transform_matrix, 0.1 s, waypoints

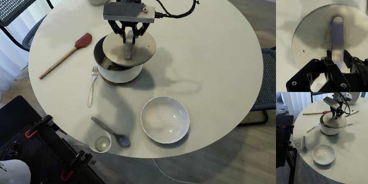R 603 2 186, -9 -3 -100, -59 81 3, 26. Camera 273 -321 671, 35 30 -89, 65 -76 0
matrix: -0.805 -0.586 -0.092 0.603 -0.585 0.810 -0.034 0.002 0.094 0.027 -0.995 0.186; gripper: 0.026

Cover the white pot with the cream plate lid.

matrix: -0.822 -0.565 -0.070 0.587 -0.563 0.825 -0.043 0.022 0.082 0.004 -0.997 0.192; gripper: 0.000
